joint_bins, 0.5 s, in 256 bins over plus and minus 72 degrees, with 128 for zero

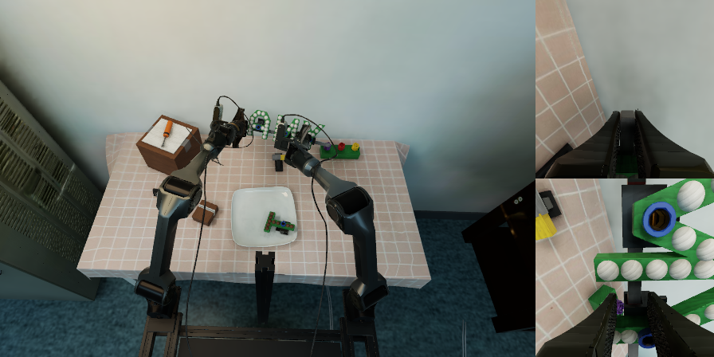R joints 29 121 -95 -59 41 -8, 537 -137 155, 77 -21 -61, 59 -16 79, 27. L joints -18 131 -114 0 23 -94, 610 84 154, 74 -24 -62, 60 -17 78, 12. Camera -190 -1 1019, 54 -1 -84, 1 -100 2

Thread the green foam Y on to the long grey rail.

127 133 124 128 127 127 59 128 128 128 128 128 128 0
